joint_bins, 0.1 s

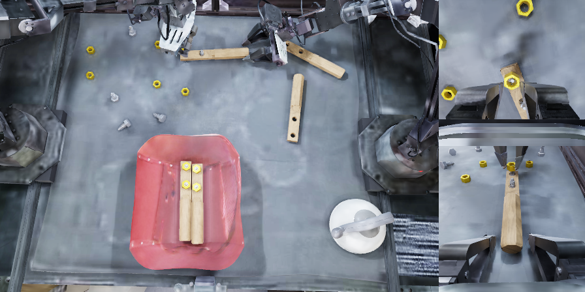R joints -58 29 26 92 49 -138, 289 -87 22, -9 85 -53, 100 10 -1, 40. L joints 36 30 -6 -1 65 -129, 272 75 44, -1 0 -100, 96 -28 -1, 18. Camera -246 -27 831, 30 1 -95, 3 -100 0

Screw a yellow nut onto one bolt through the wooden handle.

128 128 128 128 128 128 161 128 129 128 128 129 93 0
